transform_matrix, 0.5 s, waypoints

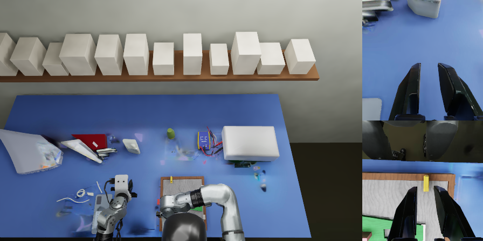R 110 65 74, -34 -4 -94, -5 100 -2, 19. L 275 259 82, 76 3 -65, 3 -100 0, 20. Camera 49 15 1095, 46 2 -89, 4 -100 -1
right matrix: -0.940 -0.055 -0.336 0.110 -0.044 0.998 -0.040 0.065 0.337 -0.023 -0.941 0.074; gripper: 0.019
left matrix: 0.655 0.033 0.755 0.275 0.021 -0.999 0.026 0.259 0.756 -0.001 -0.655 0.082; gripper: 0.020

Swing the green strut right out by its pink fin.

right matrix: -0.961 0.136 -0.240 0.179 0.138 0.990 0.007 -0.035 0.239 -0.027 -0.971 0.087; gripper: 0.020
left matrix: 0.666 -0.057 0.744 0.271 -0.049 -0.998 -0.033 0.242 0.744 -0.015 -0.668 0.084
